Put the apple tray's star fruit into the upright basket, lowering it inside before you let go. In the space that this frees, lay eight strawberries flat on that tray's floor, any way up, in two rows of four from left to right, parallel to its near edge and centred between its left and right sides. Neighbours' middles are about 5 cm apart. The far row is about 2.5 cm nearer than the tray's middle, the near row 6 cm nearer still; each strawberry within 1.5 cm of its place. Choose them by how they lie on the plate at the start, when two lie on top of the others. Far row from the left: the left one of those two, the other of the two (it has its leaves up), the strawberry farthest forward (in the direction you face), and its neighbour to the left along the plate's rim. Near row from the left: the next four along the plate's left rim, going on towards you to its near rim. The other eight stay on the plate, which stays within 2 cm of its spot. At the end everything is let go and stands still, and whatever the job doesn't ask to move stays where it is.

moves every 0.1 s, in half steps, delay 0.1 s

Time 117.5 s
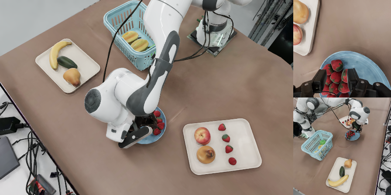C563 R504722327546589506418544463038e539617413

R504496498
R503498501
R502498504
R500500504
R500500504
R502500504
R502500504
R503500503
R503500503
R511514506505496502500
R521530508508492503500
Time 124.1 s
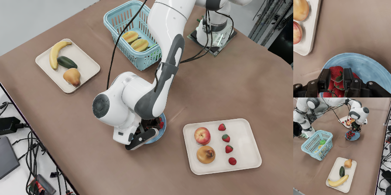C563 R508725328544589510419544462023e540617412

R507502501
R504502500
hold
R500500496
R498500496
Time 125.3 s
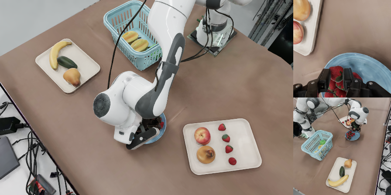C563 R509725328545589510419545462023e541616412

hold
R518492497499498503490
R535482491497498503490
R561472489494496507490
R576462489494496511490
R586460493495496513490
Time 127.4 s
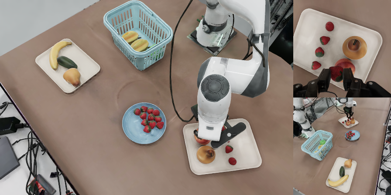C563 R565709318521598497416517448023e570587424

R572512476494496516490
R570518470494496516490
R566524467494496516490
R564532462494496516490
R564540455496496515490
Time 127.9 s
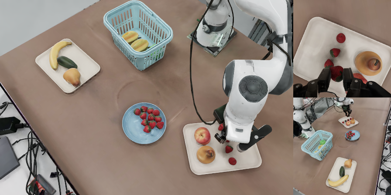C563 R580711314512599494417507445023e576587423

R562548452496496515490
R558554447495496513490
R555556440495496513490
R550556435494496516490
R545556433494498516490
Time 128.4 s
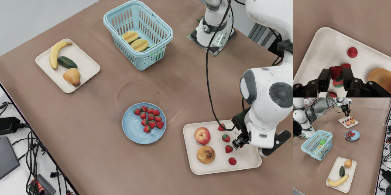C563 R595719310505599490419498442023e581590418

R529544442497500512490
R522542445498500510490
R512538447498500510490
R508536449496500511490
R510534452496500511490
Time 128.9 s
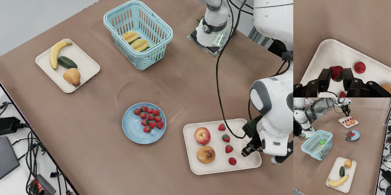C563 R603726304500599488420493441023e585595412

R504528459498500510490
R499526463499500507490
R492526466499500507490
R488528468499500507490
R487530471
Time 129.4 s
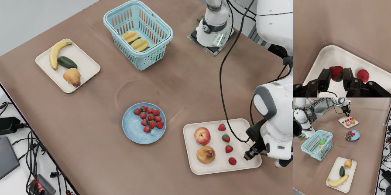C563 R606729302498599487420491440023e587598409

R490530472
R490528472
R490522472
R488518472
R488512472
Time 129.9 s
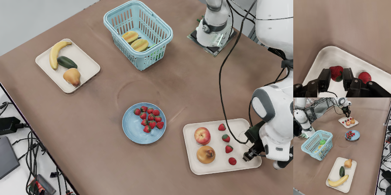C563 R606732302498599487420491440023e587600407

R487510475
R487510475
R487510475
R491510478
R496510485
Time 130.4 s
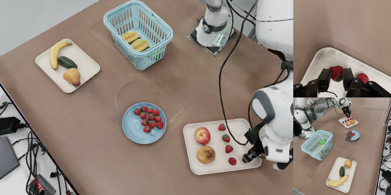C563 R605733300496599487421489440023e588601406

R497506493
hold
R497498503
R498496505
R499496507
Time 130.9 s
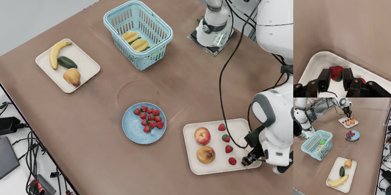C563 R605734298495599486421488440023e588603404

R499496507
R501496506
R500496504
R500496504
R500496504
R500496504
R500496504500500500519
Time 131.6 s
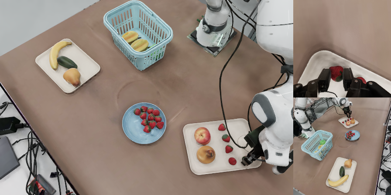C563 R605734298495599487421488440023e588603404

R500496504500500500519
R500496504500500500519
R500498504499500498513
R502500506501500497506
R502502506
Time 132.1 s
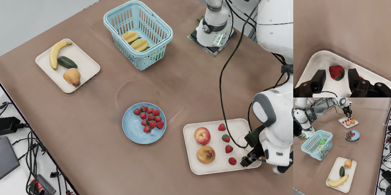C563 R605734298495599487421488441042e588602405

R502502504
hold
hold
hold
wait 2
R503478503
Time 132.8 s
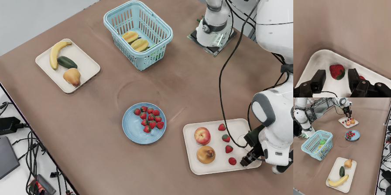C563 R604734298495599487420489441042e588602405

R505458507
R496436515
R489422524501498497500
R466428538503494492500
R450440550504490489500
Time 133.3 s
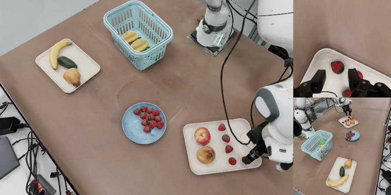C563 R604725299497599487420490441042e586598409

R430456556505490487500
R423468559504490485500
R422476557504488485500
R425478554502488484500
R425480549502488484500
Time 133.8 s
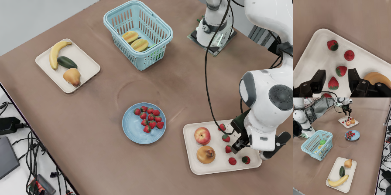C563 R591718309506599490422499437042e579590418

R426480545502488484500
R423482539502488484500
R422482536500488485500
R419486530500488485500
R420486528499488483500
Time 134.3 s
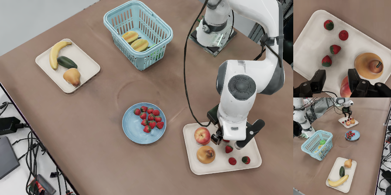C563 R575715317517598493426508433042e572587424

R419488524499490483500
R418490518499490483500
R417490514499490483500
R416490508499488483500
R415492499498488481500
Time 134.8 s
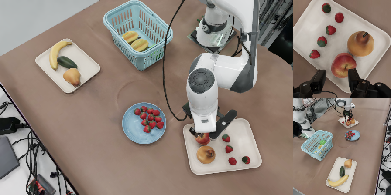C563 R558713325527596495431516430042e566586428

R413496494498488481500
R409504491498490479500
R406510488498490479500
R403516487498490479500
R401518488498490479500
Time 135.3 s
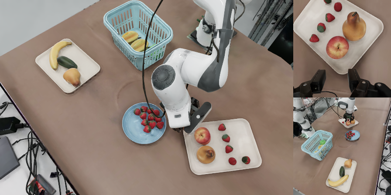C563 R543711330537593498437524426042e558589428

R401520488498490479500
R401522488497492482500
R399524489497492482500
R404528489497492482500
R426526484496492486500
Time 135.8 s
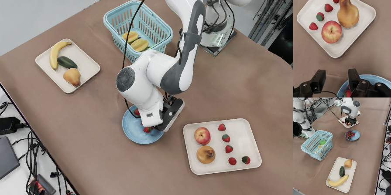C563 R526713334547588500443530423042e547596426

R434530483496494486500
R441532484497494488500
R444532487498494490500
R445530489499494492500
R458526488498496494500
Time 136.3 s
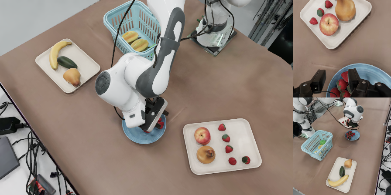C563 R517715335554584501448534422042e540603424

R465530489
R472532490499496498500
R473532492
R473534494499496498500
R472534495
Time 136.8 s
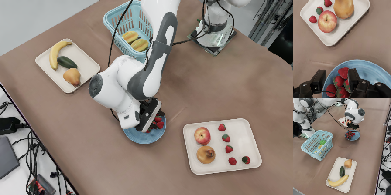C563 R514718335556583501449535421042e537607423

R471534497499496498500
R472532497
R474526496
R478522494
R480520493
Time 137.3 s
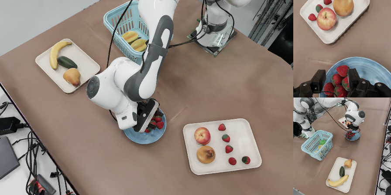C563 R512720336557582501450536421042e535610423

R480518493
R480518493
R482518493
R489514494
R493510494
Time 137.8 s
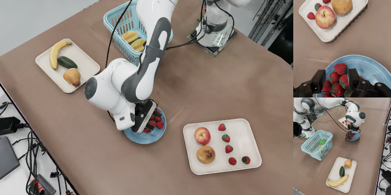C563 R510722336558582501451535420042e534612422

R498502496
hold
R499496503
R500498504
R501498506
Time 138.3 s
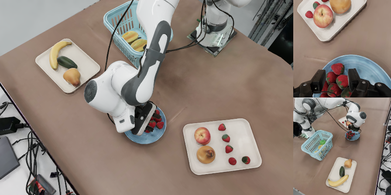C563 R510723334557582502452535420042e534613420

R501498506
R502498504
R503498503
R503498503
R503498503
R506496504511504511505
R508496503521508519505
R514504503525510524500
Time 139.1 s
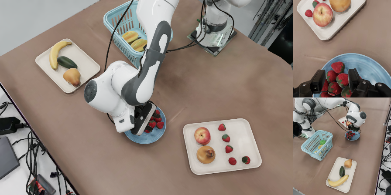C563 R509723335555583503451536421045e535613420

R522512501524510527500
R525526502517508519500
R522536506510508513500
R514538507503506507500
R507536510501506506500
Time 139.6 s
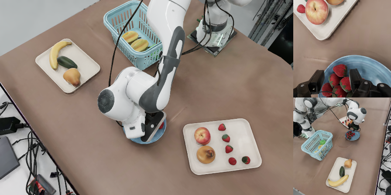C563 R514726335547587513445540427047e539611417

R505530507500506504500
R505526502500504504500
R508522499498504505500
R507522497498504505500
R509522496498504505500
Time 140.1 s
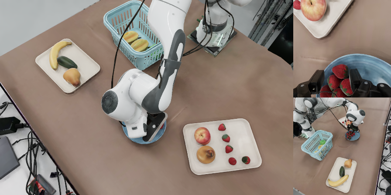C563 R515731337547588513444540428047e539611417

R509520496
R507514495
R504510494
R502506495
R501504493
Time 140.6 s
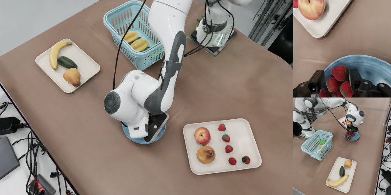C563 R516733337546588513444540428047e540611416

R503502497
R504500498
hold
hold
hold
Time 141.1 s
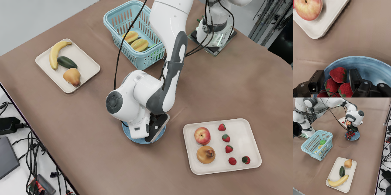C563 R516734337545589511442539428047e540611416

hold
hold
hold
R499502498499500498460
R499502498499500498460
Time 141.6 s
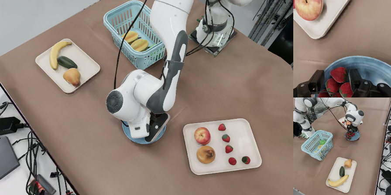C563 R517733337545589511442538428046e540610417

R499502498499500498460
R499502498499500498463
R499502498499500498470
R499502498499500498472
R499500498499500498473
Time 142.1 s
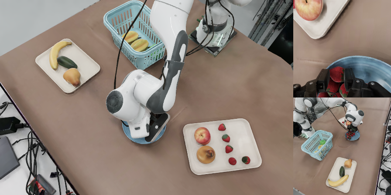C563 R516733337545589511442538428027e540610417

R499500498499500498473
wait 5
R498494496
R497488497
R492474497
R490462498
R491452499
R492444501
R496454502
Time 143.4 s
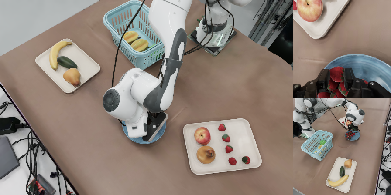C563 R514730336545589511441538429027e540610417

R502466504
R504478505502498499476
R507486506502500499482
R507488506502500499488
R500500500500500500494
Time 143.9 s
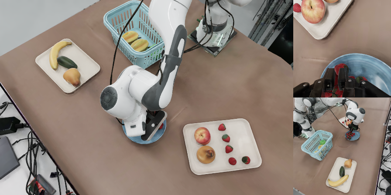C563 R513726336545589511442538428003e540609418

hold
hold
hold
R493490499500500500540
R485478496500500500540
R479470496500500500540
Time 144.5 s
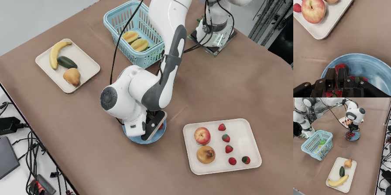C563 R513726336545589511442538428006e540609418

R476466495502500499538
R482476499502500499531
R488488498502498499525
R496498500503498501518
R498504501503498501511
